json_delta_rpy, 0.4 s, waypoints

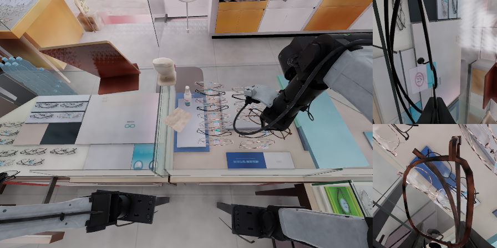R 270 -210 354, -1 1 -100, 81 -59 -1, 31. L 49 598 309, 71 13 -69, 69 1 72, 3. Camera 52 0 767, 43 8 -90, 9 -99 -4

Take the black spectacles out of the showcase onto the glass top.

{"right": {"position": {"x": -29.3, "y": 100.7, "z": -11.4}, "rotation": {"roll": -0.5, "pitch": 0.8, "yaw": 28.1}, "grip": 0.27}, "left": {"position": {"x": 99.8, "y": -98.0, "z": -3.1}, "rotation": {"roll": -2.4, "pitch": -0.7, "yaw": 5.8}, "grip": 0.00}}
